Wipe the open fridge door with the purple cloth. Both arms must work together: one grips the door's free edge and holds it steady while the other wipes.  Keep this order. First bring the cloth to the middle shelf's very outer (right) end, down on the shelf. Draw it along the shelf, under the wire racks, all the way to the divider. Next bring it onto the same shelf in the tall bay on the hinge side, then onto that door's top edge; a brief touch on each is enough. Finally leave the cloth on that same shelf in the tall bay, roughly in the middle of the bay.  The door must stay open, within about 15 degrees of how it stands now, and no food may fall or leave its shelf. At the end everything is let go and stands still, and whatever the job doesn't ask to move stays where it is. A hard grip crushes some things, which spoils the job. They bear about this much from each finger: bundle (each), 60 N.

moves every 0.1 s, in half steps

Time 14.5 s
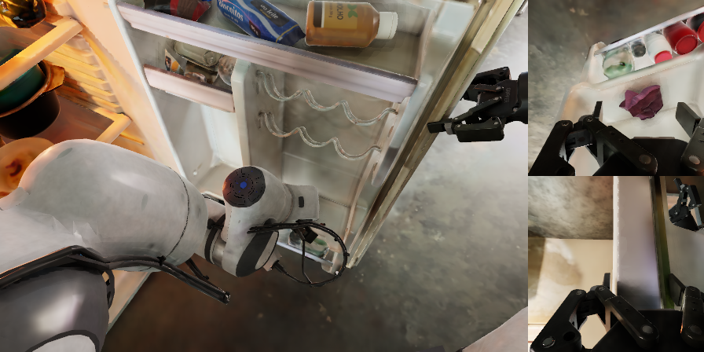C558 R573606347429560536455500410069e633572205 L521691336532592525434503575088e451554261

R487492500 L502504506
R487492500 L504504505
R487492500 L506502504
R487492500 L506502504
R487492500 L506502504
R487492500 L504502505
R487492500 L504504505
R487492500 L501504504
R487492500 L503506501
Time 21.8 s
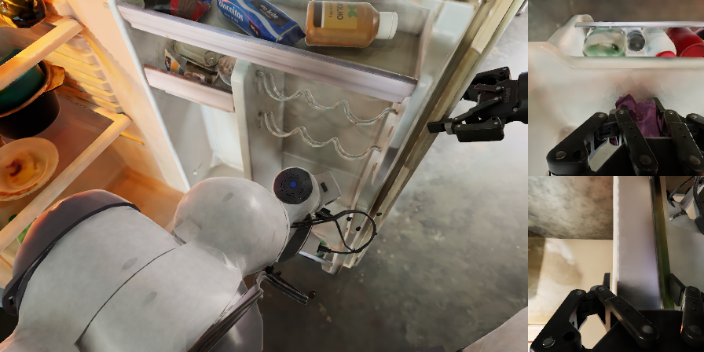C558 R573606347429560536455500410069e633572205 L529708352518593532410503543034e475571264

R487492500 L499500490
R487492500 L499500490
R487492500 L503496480496510501490
R487492500 L507492472493520505490
R487492500 L516492462491534505490
R487492500 L522492460493546505490
R487492500 L525492462493554505490
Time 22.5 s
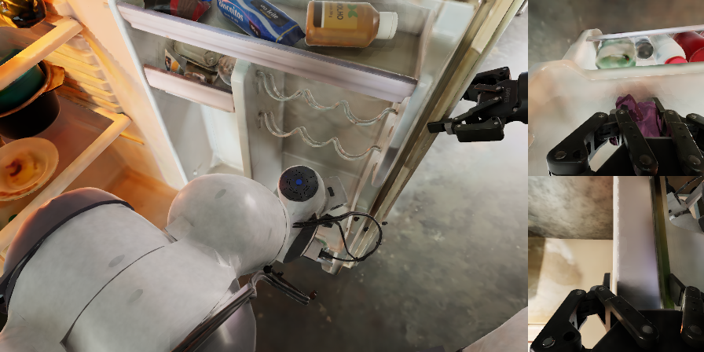C558 R573606347429560536455500410069e633572205 L533708346520595525416504554033e474570264

R487492500 L524490466496558506490
R487492500 L527490467496562508490
R487492500 L531490468498564507490
R487492500 L531490474499558504490
R487492500 L528492482499550504490
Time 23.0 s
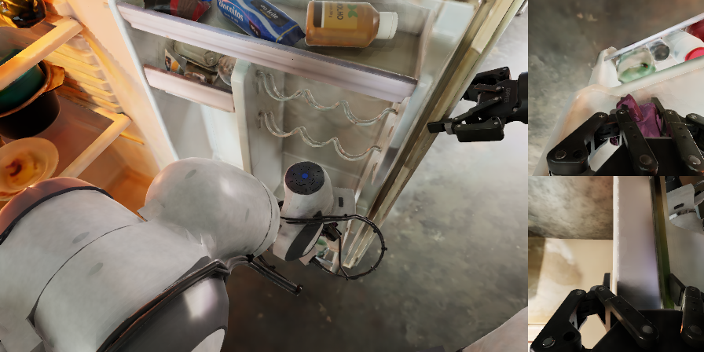C558 R573606347429560536455500410069e633572205 L539708338523596513437504578033e469569267

R487492500 L517492494501534504490
R487492500 L508494506503524501490
R487492500 L490496519504498501490
R487492500 L470496530504476501490
R487492500 L454496537504458501490
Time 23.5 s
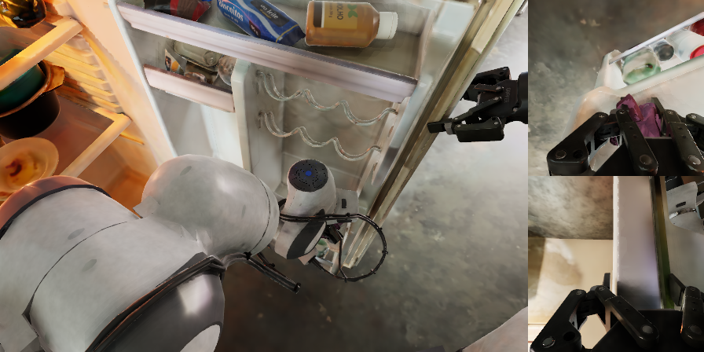C558 R573606347429560536455500410069e633572205 L539708337522597511438505578033e468569267

R487492500 L444496541504448501490
R487492500 L440494540506442500490
R487492500 L435494540506440500490
R487492500 L434494540506440500490
R487492500 L434494540506440500490
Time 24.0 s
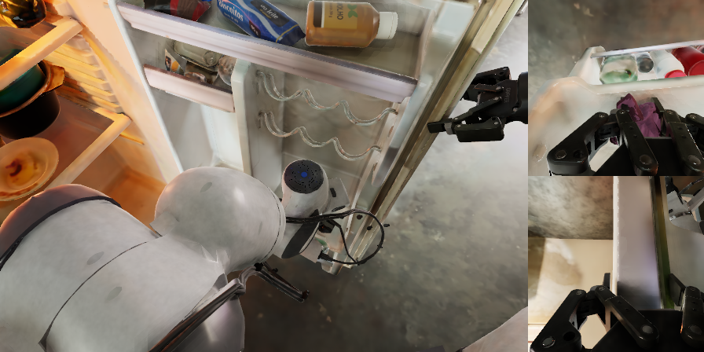C558 R573606347429560536455500410069e633572205 L530708342514597518413504550032e472568263

R487492500 L434494540506438500490
R487492500 L434494540506438500490
R487492500 L433494538506438500490
R487492500 L435496538504440501490
R487492500 L437498537504440501490
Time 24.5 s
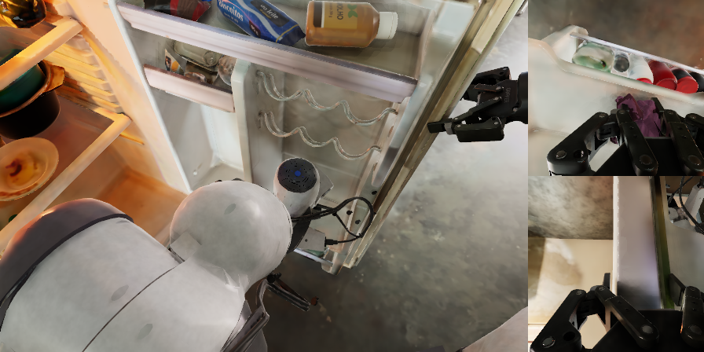C558 R573606347429560536455500410069e633572205 L519708347505597522401503511032e477568259

R487492500 L442500540504440501490
R487492500 L452500538504450501490
R487492500 L462500537504458501490
R487492500 L477500531504474501490
R487492500 L487500530506486500490
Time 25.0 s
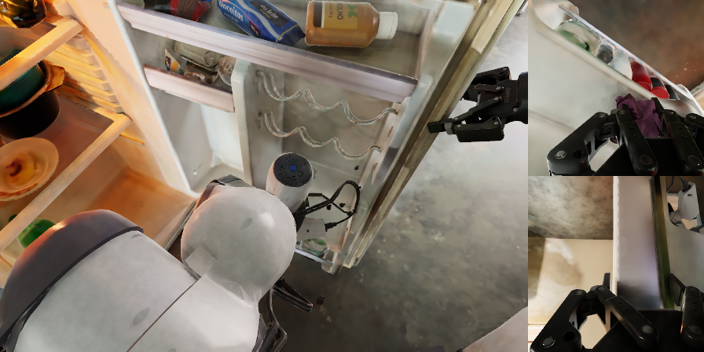C558 R573606347429560536455500410069e633572205 L511708349498597522402502482032e479568256

R487492500 L495500529506496500490
R487492500 L499500528506498500490
R487492500 L499498528506500500490
R487492500 L499498528507500502490
R487492500 L499498526
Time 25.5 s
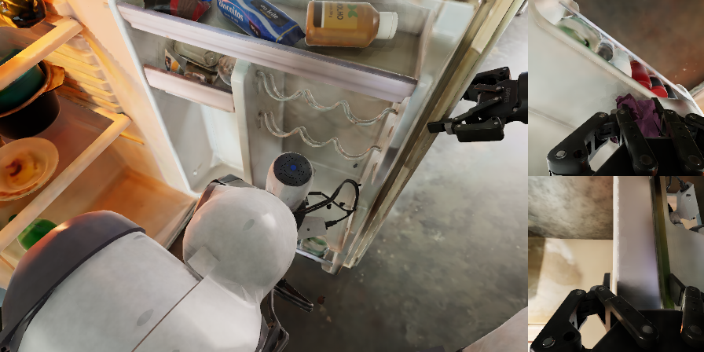C558 R573606347429560536455500410069e633572205 L511708350498597523402502481032e480569256

R487492500 L500500523
R487492500 L498500518
R487492500 L496500514
R487492500 L495498510
R487492500 L494498506
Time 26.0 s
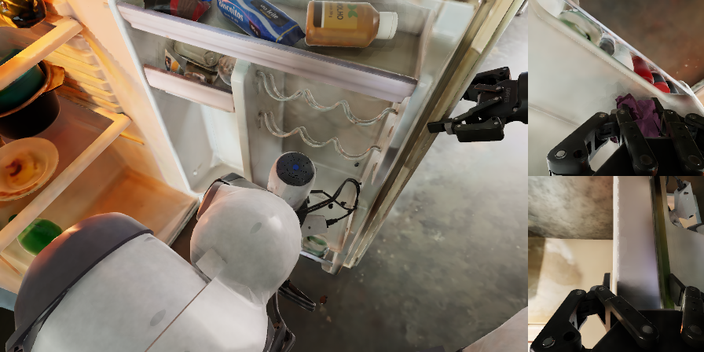C558 R573606347429560536455500410069e633572205 L512708352497597524402502481032e481570256

R487492500 L493498505
R487492500 L493498505
R487492500 L495498504
R487492500 L494498502
R487492500 L494498502
R487492500 L494498502
R487492500 L494498502
R487492500 L494498502
R487492500 L494498502
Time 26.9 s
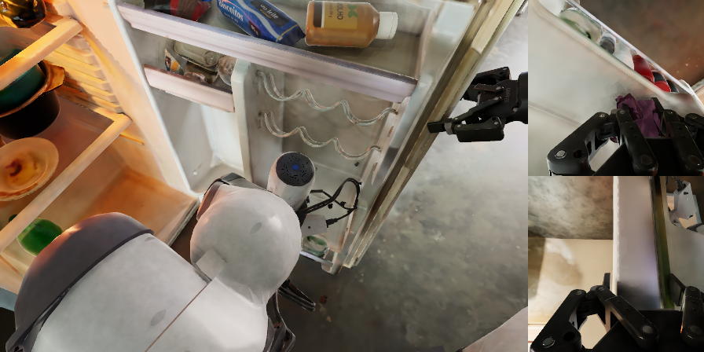C558 R573606347429560536455500410069e633572205 L512708352498597525402502481032e481570256

R487492500 L494498502
R487492500 L494498502
R487492500 L494498502
R487492500 L494500502
R487492500 L494500502
R487492500 L494500500
R487492500 L494500500
R487492500 L494500500
R487492500 L494500500
R487492500 L494500500
R487492500 L494500500
R487492500 L494500500
R487492500 L494500500
R487492500 L494500500
R487492500 L494500500
R487492500 L494500500
R487492500 L494500500
R487492500 L501482485506512500490
R487492500 L506464470515522501490
R487492500 L506446445518534502490
R487492500 L502432416516542503490
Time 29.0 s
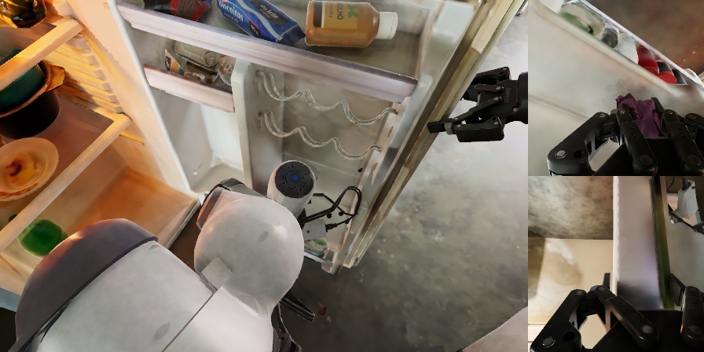C558 R573606347429560536455500410069e633572205 L513705353500594534401504489032e481568254

R487492500 L485432384504540501490
R487492500 L469436363492538501490
R487492500 L448442351483536500490
R487492500 L437444346477536500490
R487492500 L418448357476538498490
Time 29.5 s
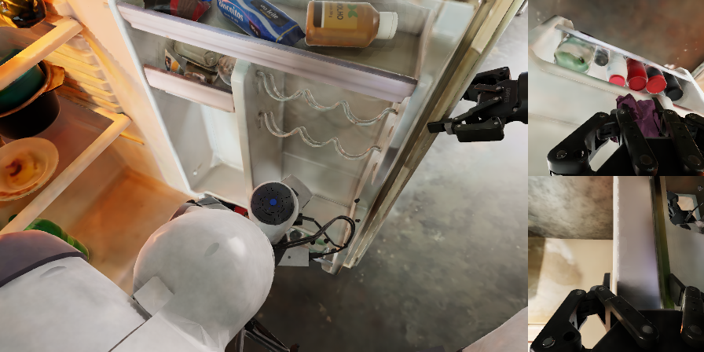C558 R573606347429560536455500410069e633572205 L506698337504595532400502506032e472556247

R487492500 L400450372476538498490
R487492500 L379456415479536501490
R487492500 L366462452484534502490
R487492500 L368470487489530504490
R487492500 L374478508491526503490
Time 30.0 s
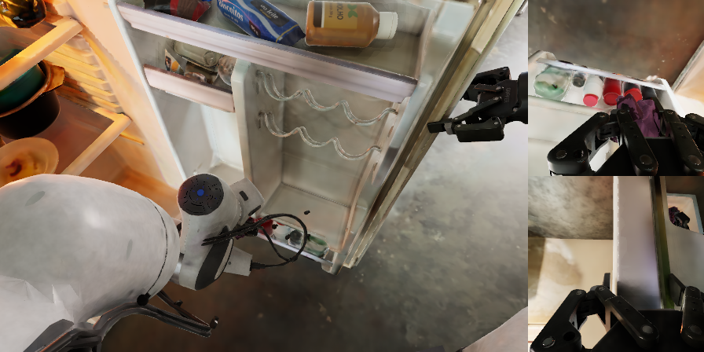C558 R573606347429560536455500410069e633572205 L480694332506597523402502520032e453547249

R487492500 L390484532494526502490
R487492500 L407488548498528501490
R487492500 L448488575503530497490
R487492500 L485492601507532495490
R487492500 L532498614508532493490
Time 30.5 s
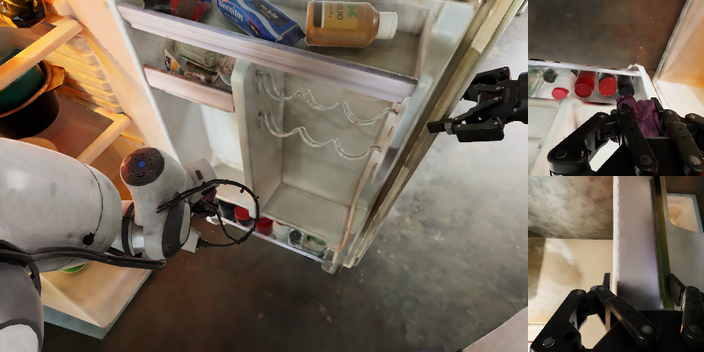C558 R573606347429560536455500410069e633572205 L460692344507596526405499530032e442547254

R487492500 L564504617509532490490
R487492500 L585510614511532488490
R487492500 L592510610511532488490
R487492500 L582526596507528489490
R487492500 L574542584504526492490
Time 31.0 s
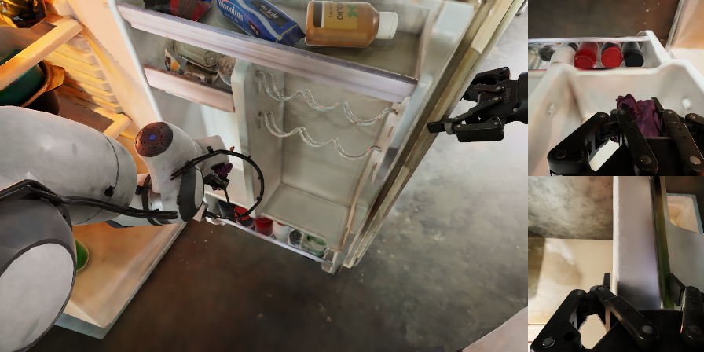C558 R573606347429560536455500410069e633572205 L468694367516594531411500545032e440557268

R487492500 L558562552496522495490
R487492500 L547574524491520499490
R487492500 L539566503489516500490
R487492500 L534552494490516501490
R487492500 L532528493492514501490
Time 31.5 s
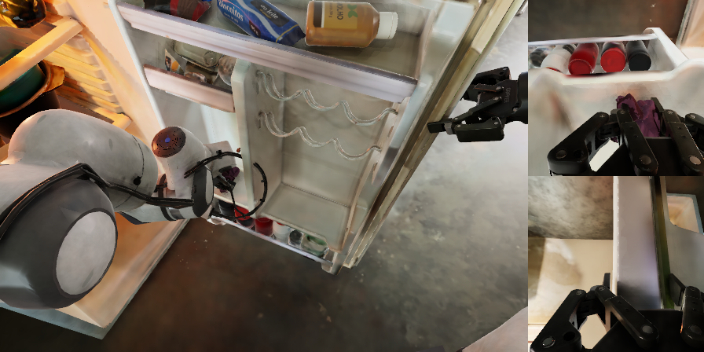C558 R573606347429560536455500410069e633572205 L471709371517595527412502548032e441568278

R487492500 L532510493494514500490
R487492500 L530498494494514502490
R487492500 L529498492494514502490
R487492500 L528498490496514501490
R487492500 L528498490496512501490
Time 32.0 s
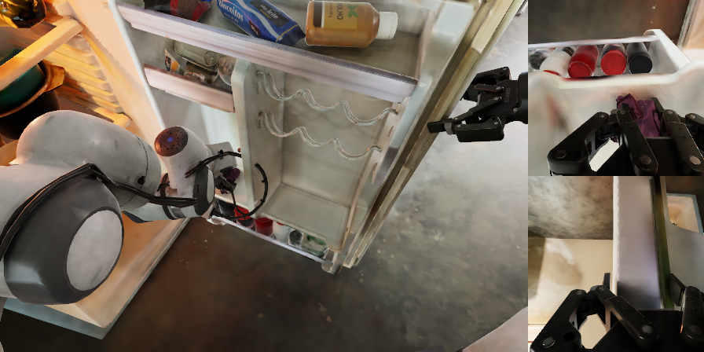C558 R573606347429560536455500410069e633572205 L471710372517595526413502549032e441569279

R487492500 L528498490496512501490
R487492500 L528498490496512501490
R487492500 L528498490496512499490
R487492500 L528496490496512499490
R487492500 L526496491496510499490
R487492500 L526496489497510499490
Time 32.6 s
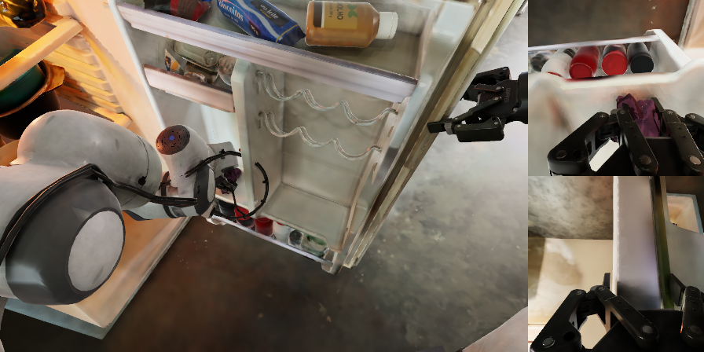C558 R573606347429560536455500410069e633572205 L472710371517595525414502551032e442569279

R487492500 L522498490497508499490
R487492500 L516498492
R487492500 L507498495
R487492500
R487492500
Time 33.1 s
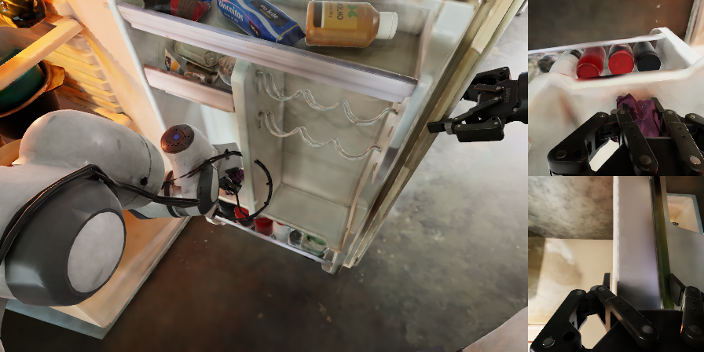C558 R573606347429560536455500410069e633572205 L475710371518596523416503553032e442569279

R487492500 L497498499
R487492500 L497498499
R487492500 L497498499
R487492500 L497498499
R487492500 L497498499
R487492500 L497498499
R487492500 L497498499
R487492500
R487492500
R487492500
R487492500
R487492500
R487492500 L492474490
R487492500 L488448483504500499490
R487492500 L476420462502498499490
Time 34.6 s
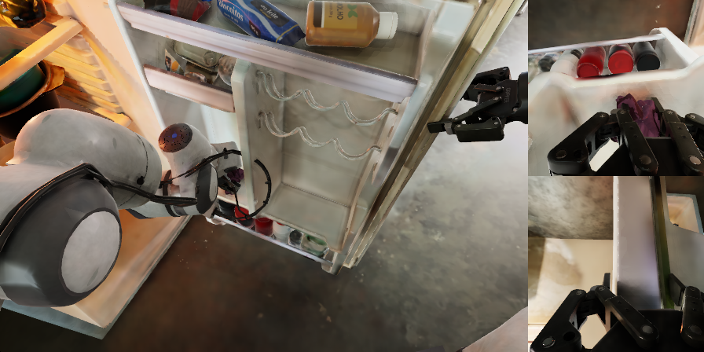C558 R573606347429560536455500410069e633572205 L474708370519595523415504553031e441567277

R487492500 L469396441
R487492500 L457390407494498502490
R487492500 L448392383487498505490
R487492500 L444394365483496506490
R487492500 L442394359481494507490
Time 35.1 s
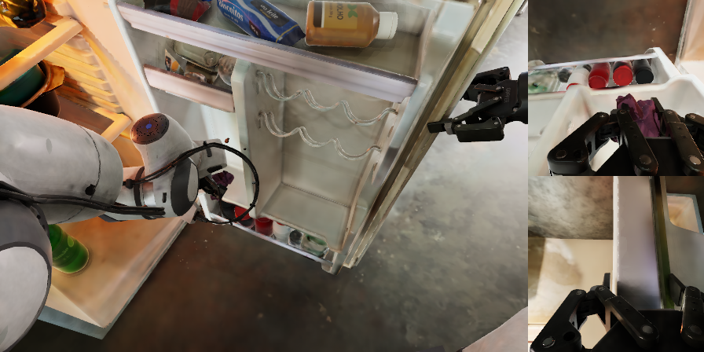C558 R573606347429560536455500410069e633572205 L467692355517597517415506553031e437552262

R487492500 L446378364485492505490
R487492500 L452362370487490505490
R487492500 L469338392492488503490
R487492500 L483322410499488503490
R487492500 L499310437504488501490
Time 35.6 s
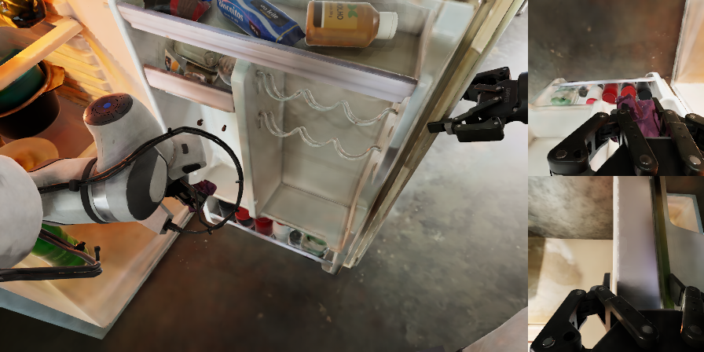C558 R573606347429560536455500410069e633572205 L460671337515599508414509551031e434539237

R487492500 L511306454510488499490
R487492500 L518306468512488498490
R487492500 L526308476512488498490
R487492500 L529308481511490496490
R487492500 L534306488513490495490
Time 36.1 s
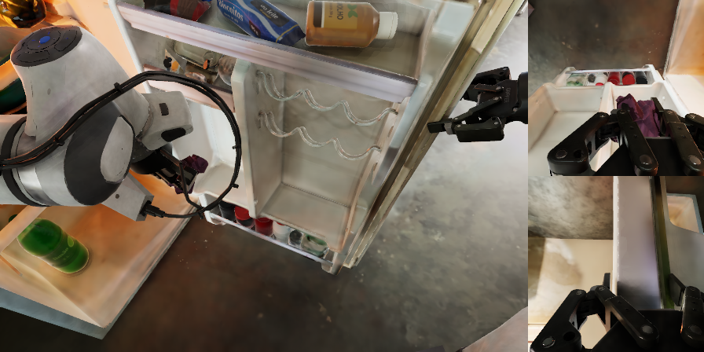C558 R573606347429560536455500410069e633572205 L462633329514598513412507547031e432535208

R487492500 L534306494513492495490
R487492500 L535306496513492495490
R487492500 L535304498513494493490
R487492500 L534304501513494493490
R487492500 L532304501513494493490
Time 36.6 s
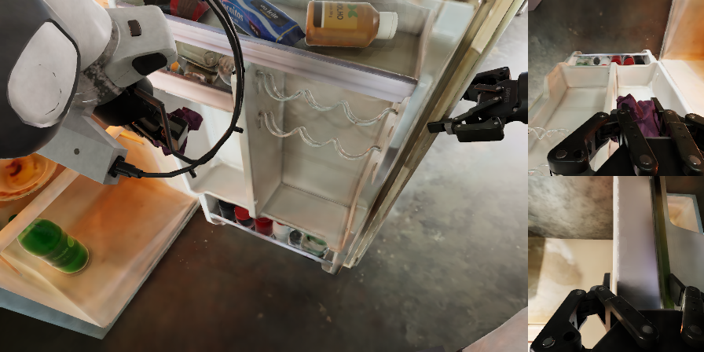C558 R573606347429560536455500410069e633572205 L465599327516597520411505545031e431537195

R487492500 L531304504512494492490
R487492500 L529304505512494492490
R487492500 L527302505512494492490
R487492500 L529302509512496492490
R487492500 L528302513512496492490
